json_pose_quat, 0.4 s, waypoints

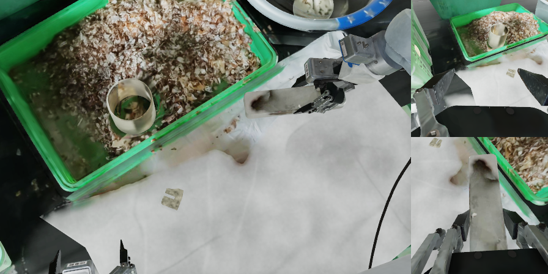R 463 -255 84, 12 56 -82, 98 -22 -1, 51. L 291 205 232, 79 -15 -60, -17 -99 2, 101. Camera 115 65 1218, 28 -10 -95, -33 -94 0
{"right": {"position": [0.463, -0.255, 0.084], "rotation": [0.189, -0.747, -0.594, -0.231], "gripper": 0.051}, "left": {"position": [0.291, 0.205, 0.232], "rotation": [0.046, 0.891, -0.073, 0.446], "gripper": 0.101}}

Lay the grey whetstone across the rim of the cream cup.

{"right": {"position": [0.504, -0.135, 0.140], "rotation": [0.180, -0.768, -0.564, -0.243], "gripper": 0.009}}
